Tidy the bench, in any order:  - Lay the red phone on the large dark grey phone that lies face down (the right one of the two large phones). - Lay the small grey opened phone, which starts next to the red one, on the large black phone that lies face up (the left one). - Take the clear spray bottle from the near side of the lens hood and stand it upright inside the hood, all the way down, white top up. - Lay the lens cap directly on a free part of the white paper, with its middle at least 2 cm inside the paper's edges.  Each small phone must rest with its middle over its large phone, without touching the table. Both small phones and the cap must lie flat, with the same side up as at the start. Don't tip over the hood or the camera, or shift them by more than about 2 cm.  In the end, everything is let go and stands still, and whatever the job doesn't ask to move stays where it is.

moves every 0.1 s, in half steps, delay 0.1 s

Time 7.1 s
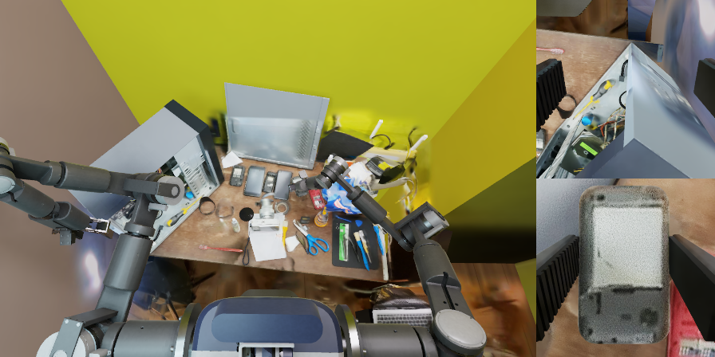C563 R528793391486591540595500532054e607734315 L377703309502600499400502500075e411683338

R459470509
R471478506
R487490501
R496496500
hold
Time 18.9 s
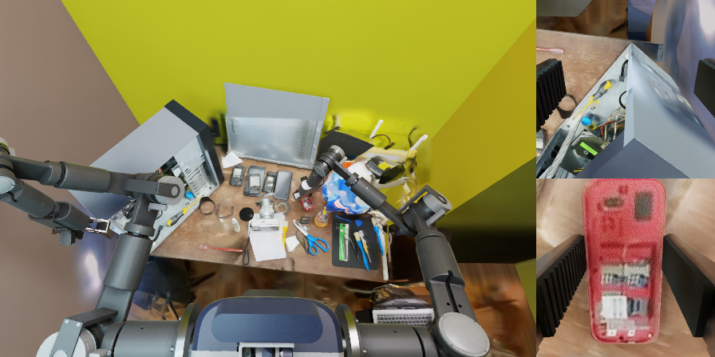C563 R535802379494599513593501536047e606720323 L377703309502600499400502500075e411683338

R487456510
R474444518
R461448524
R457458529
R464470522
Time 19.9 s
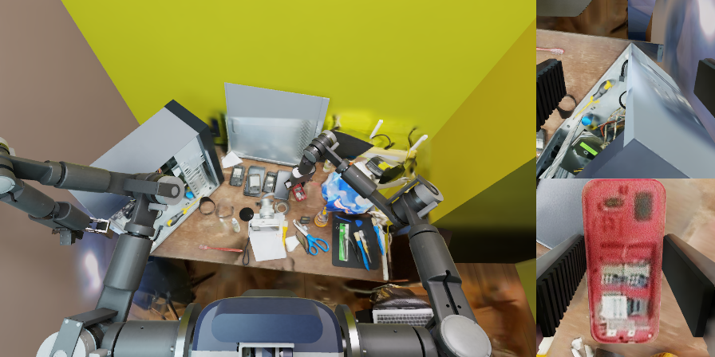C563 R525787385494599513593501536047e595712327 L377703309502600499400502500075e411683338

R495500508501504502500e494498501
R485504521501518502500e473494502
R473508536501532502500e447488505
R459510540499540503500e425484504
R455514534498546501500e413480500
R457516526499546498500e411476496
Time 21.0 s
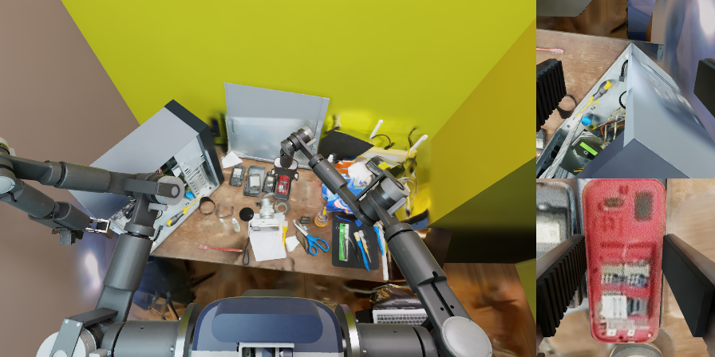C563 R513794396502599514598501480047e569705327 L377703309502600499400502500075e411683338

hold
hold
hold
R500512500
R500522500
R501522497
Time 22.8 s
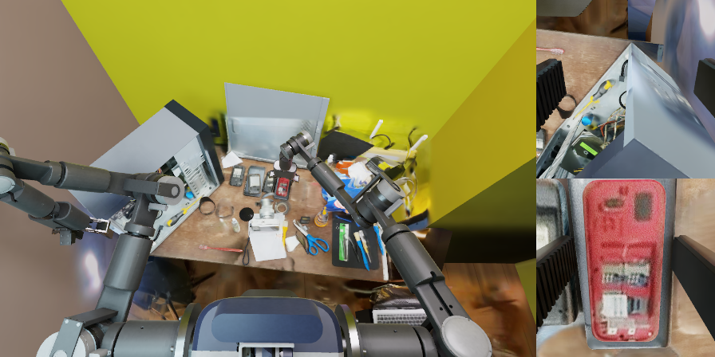C563 R513798396502599514598501481060e568707326 L377703309502600499400502500075e411683338

R484446477507488503515
R469438453508486505515
R462438441509482504512
R456438436510482505500
R457442437510482505500
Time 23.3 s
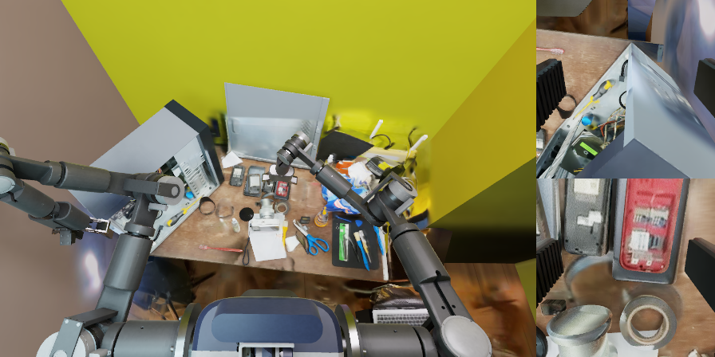C563 R505783385496598520600505493074e577708327 L377703309502600499400502500075e411683338

R462446441509484504500
R471462457507490503500
R480476472504492502500
R491488489
R497496499
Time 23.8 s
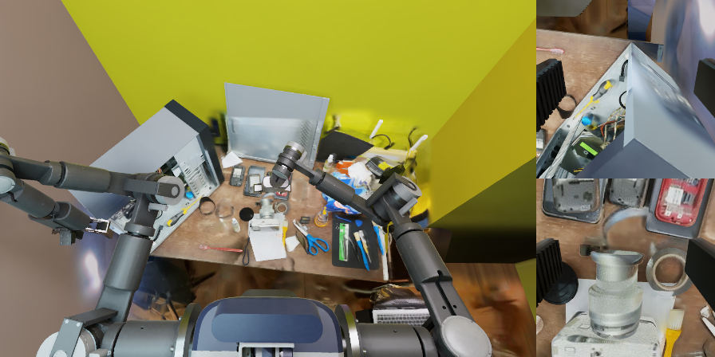C563 R498773373491596525600508504074e580708328 L377703309502600499400502500075e411683338

hold
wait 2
R497500502503496501500e503500501
R488504507508482505500e519504500
R476510510514464508500e539510499
R470514504521450511500e557516498
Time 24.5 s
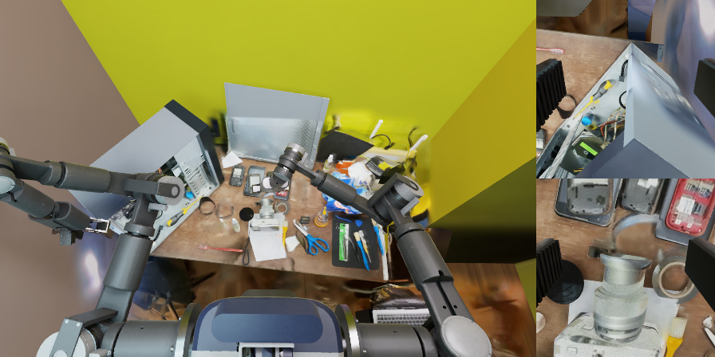C563 R495773374486595528598510515074e584709328 L377703309502600499400502500075e411683338

R460516489526440515500e572520495
R460516466530434514500e582520492
R460514442531430516500e586520487
R463508417529428517500e588518483
R474504401528436515500e583514479
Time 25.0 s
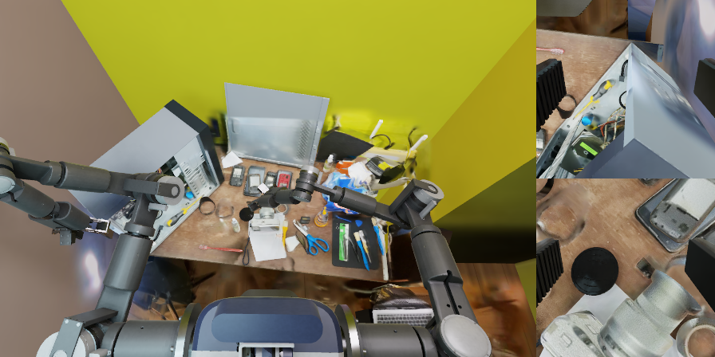C563 R481775365452581533568510573074e602713326 L377703309502600499400502500075e411683338

R481498397525444518500e574512478
R490494400518454515500e565510479
R498492421515468512500e548506482
R500496451507482507500e530502488
R503502482501494502500e511500495
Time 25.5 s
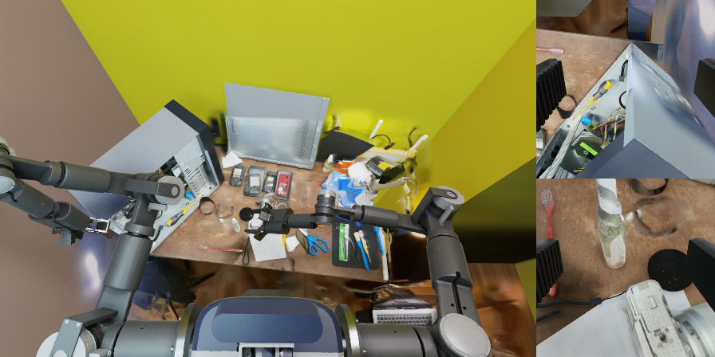C563 R476772341429567522529500596074e618716321 L377703309502600499400502500075e411683338

hold
hold
hold
hold
R492508502500500500484
R484516505500500500484
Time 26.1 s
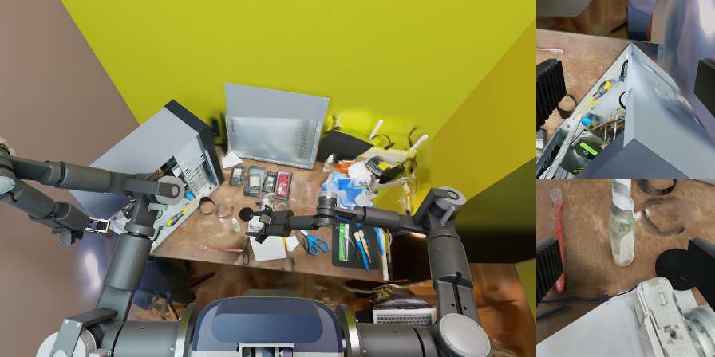C563 R476773340428566521528500596072e619716321 L377703309502600499400502500075e411683338

R482518502500500500488
R479518501
R479520501
R479520501e480500505
R478520502e478498506
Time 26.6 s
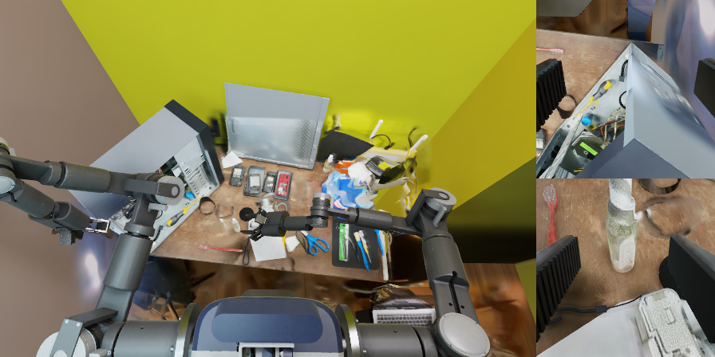C563 R472778341428566521528500596056e615719321 L377703309502600499400502500075e411683338

R482516502
R482514502
R480518503
R482516502
R482516502
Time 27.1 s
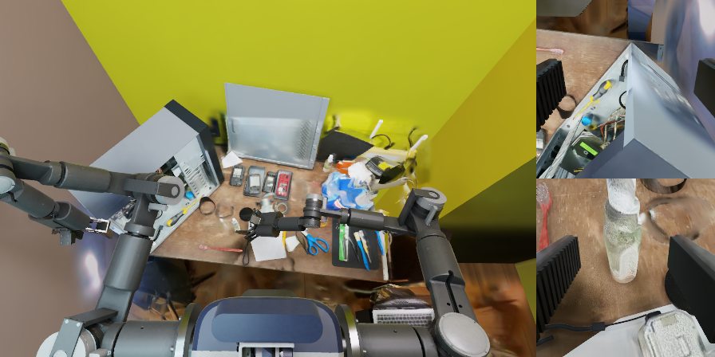C563 R467782342428566521528500596056e610721322 L377703309502600499400502500075e411683338

R479518504
R480516503
R482514502
R482516504
R489510502500500500460
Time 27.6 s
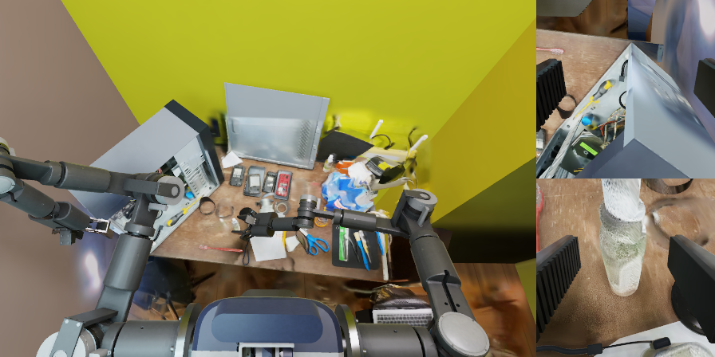C563 R462786344428566521528500596056e605723321 L377703309502600499400502500075e411683338

R497502499500500500460
R499500498500500500460
R499500498500500500474
R500500500500500500474
R500500500500500500475
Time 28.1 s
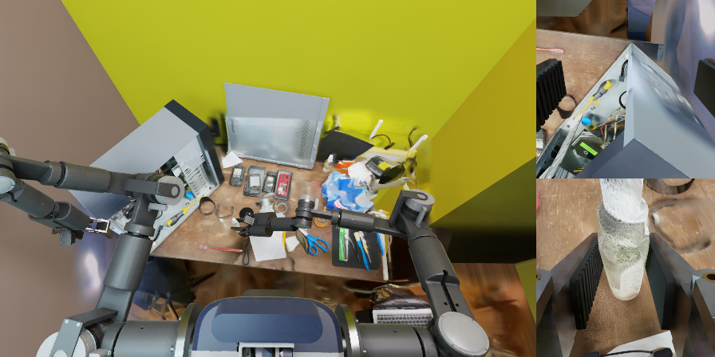C563 R461787344428566521528500596027e604723322 L377703309502600499400502500075e411683338

R500478500
R500456500
R484436512
R470420523
R468438524
R471462522
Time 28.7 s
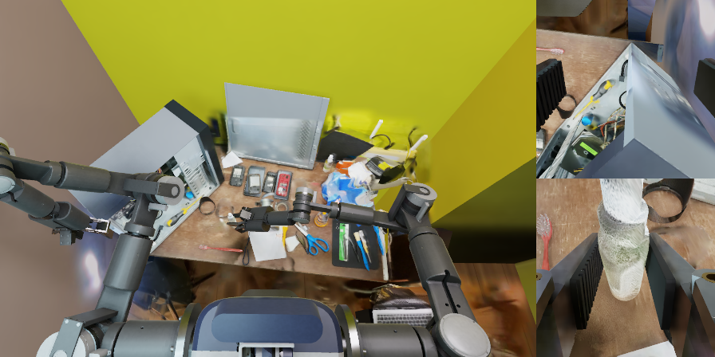C563 R458775346429567521528500596027e601717325 L377703309502600499400502500075e411683338

R484484512
R493494504
hold
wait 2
R487500513500504500490e486502499
R453502545501514502490e445508499
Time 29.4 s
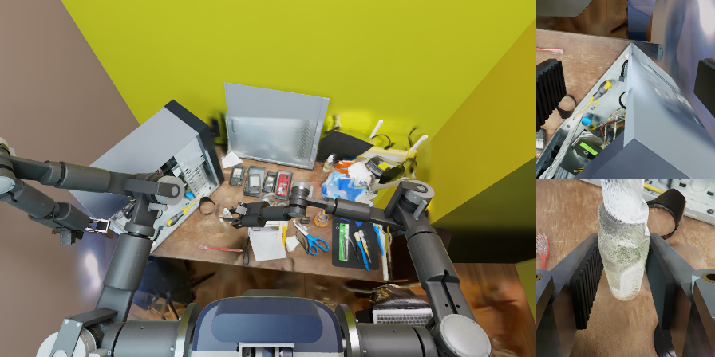C563 R455772348429567521528500596027e595715326 L377703309502600499400502500075e411683338

R414502574501524502490e398512495
R394506579500528500490e366512484
R392506564498530501490e360506475
R409508542498526501490e379502471
R437504513498514501490e420500477
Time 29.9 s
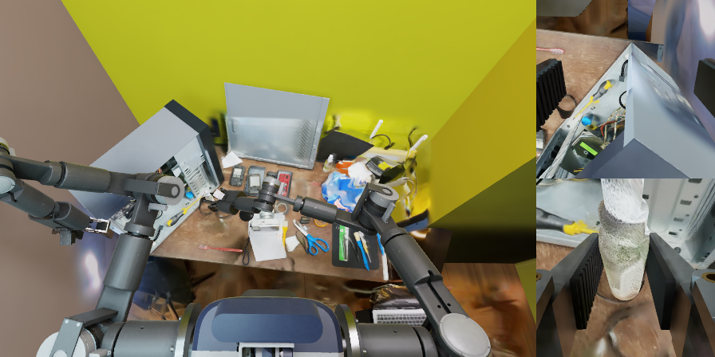C563 R434773368436566538551499586027e572717323 L377703309502600499400502500075e411683338

R472500496e468500489
R491498496
hold
hold
hold
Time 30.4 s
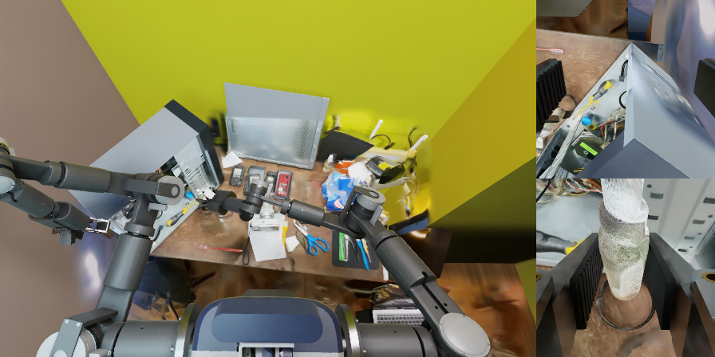C563 R428773369437566540554500584027e563717320 L377703309502600499400502500075e411683338

R500512500
R500524500
R502522499
R501522497
R499526498
R501530497
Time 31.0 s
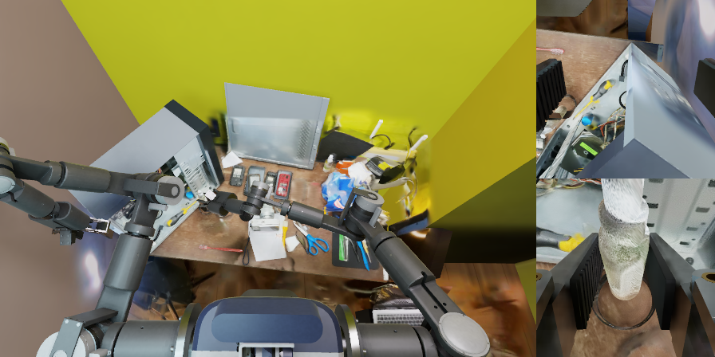C563 R428778369437566541555501584027e562719319 L377703309502600499400502500075e411683338

R501528497
R499526498
R499526498e496524486
R501522497e496524486
R500520496
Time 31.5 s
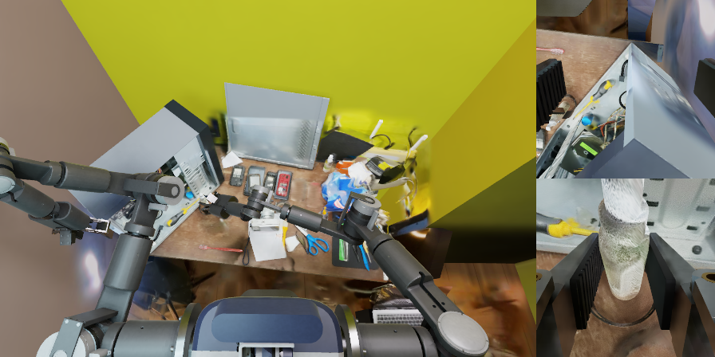C563 R428785369437566541554500584027e562723317 L377703309502600499400502500075e411683338

R499510498
hold
R500500500500500500538
R500500500500500500538
R500500500500500500534
